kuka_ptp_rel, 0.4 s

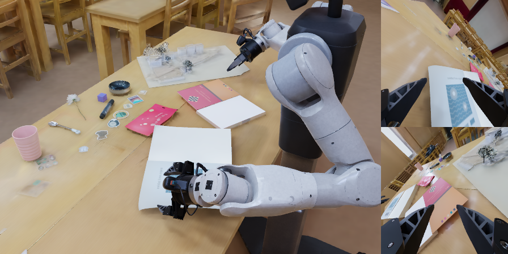R joints -89 -46 118 -68 8 41 87, 391 -423 96, 52 68 -51, 41 -73 -55, 51. L joints 133 -79 -140 -123 -59 58 -23, 268 377 104, 80 -26 -54, 17 -77 62, 82. Camera -125 1014 829, 37 -74 -57, -89 -45 0

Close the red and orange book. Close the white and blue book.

R: PTP_REL {A1 -0.46, A2 4.73, A3 -5.84, A4 4.29, A5 9.10, A6 -2.90, A7 -2.45}
R: GRIP(50.1)
L: PTP_REL {A1 4.02, A2 2.84, A3 0.68, A4 0.69, A5 -7.59, A6 -3.33, A7 4.22}
